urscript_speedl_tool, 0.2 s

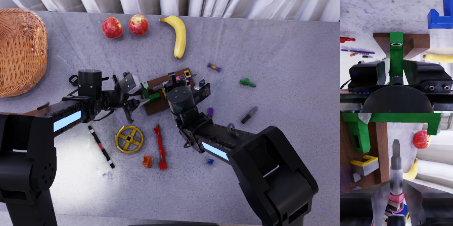R 3 680 343, -20 50 84, -18 -87 47, 18. L -86 708 310, 80 51 31, -38 2 93, 26. Camera 766, 0 94 34, 100 0 0

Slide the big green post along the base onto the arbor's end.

speedl(in_tool([0.000, 0.000, 0.000, 0.00, 0.00, 0.00]), a=5) # right
rq_move(246) # right
speedl(in_tool([-0.004, 0.002, 0.001, 0.02, 0.00, 0.01]), a=5) # left
rq_move(217) # left
